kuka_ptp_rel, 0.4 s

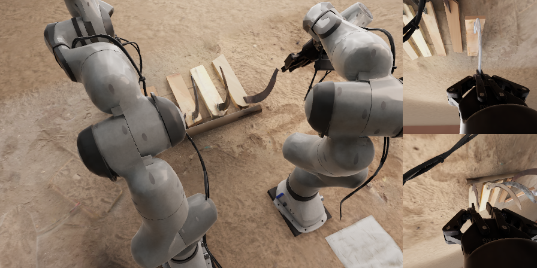R joints -54 -25 18 -144 40 117 -50, 407 -409 303, 32 34 -88, 4 93 38, 38. L joints 11 11 -11 -95 1 125 4, 705 248 398, 34 -2 -94, 6 100 0, 4. Camera -182 255 1132, 47 -22 -86, -42 -91 0

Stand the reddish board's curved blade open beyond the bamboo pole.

R: GRIP(37.9)
L: PTP_REL {A1 0.73, A2 -13.55, A3 0.74, A4 -21.45, A5 -3.73, A6 7.39, A7 2.96}
L: GRIP(0.0)
